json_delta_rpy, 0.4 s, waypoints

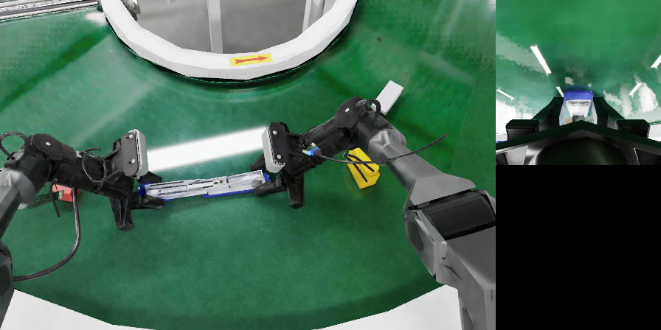R 440 -51 15, -4 71 -70, -100 -6 0, 34. L 425 137 26, 6 -65 -75, 100 8 1, 30. Camera 35 6 829, 47 -4 -88, -9 -100 0

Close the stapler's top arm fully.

{"right": {"position": {"x": -0.6, "y": -0.3, "z": 0.1}, "rotation": {"roll": -0.1, "pitch": 0.4, "yaw": 0.2}, "grip": 0.00}, "left": {"position": {"x": -1.7, "y": -25.7, "z": 49.7}, "rotation": {"roll": 0.6, "pitch": 0.8, "yaw": -0.5}, "grip": 0.29}}
